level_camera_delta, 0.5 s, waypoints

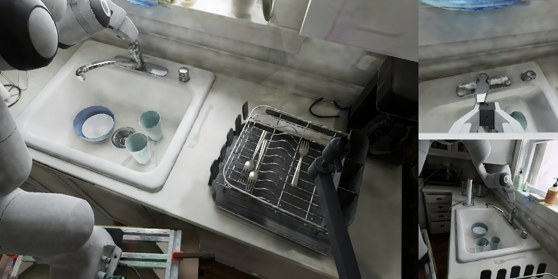R -311 635 809, 21 93 30, 85 -2 -53, 0. Camera 848, 0 86 51, 100 0 0

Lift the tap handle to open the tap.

R492506500498499503500
